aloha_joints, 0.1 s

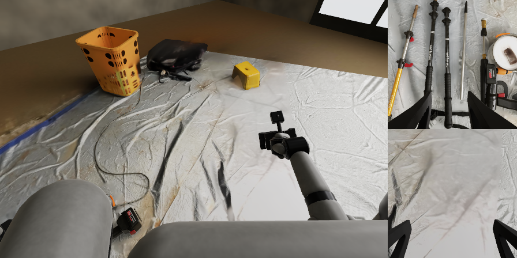R joints 5 13 0 -99 0 41 0, 600 -278 350, 76 -13 -64, 1 -98 20, 89. L joints 27 21 60 -101 20 63 -16, 231 614 308, 34 36 -87, 73 -69 1, 40. Torso joints 228. Base. Camera 63 61 954, 70 0 -72, -1 -100 0
[0.470, 0.375, 1.043, -1.766, 0.353, 1.102, -0.280, 0.45, 0.088, 0.234, 0.008, -1.720, -0.008, 0.709, 0.000, 0.99, 0.228, 0.000, 0.000, 0.000]

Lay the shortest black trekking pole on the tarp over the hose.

[0.470, 0.375, 1.043, -1.766, 0.353, 1.102, -0.280, 0.44, 0.088, 0.234, 0.008, -1.720, -0.008, 0.709, 0.000, 0.99, 0.214, 0.000, 0.000, 0.000]
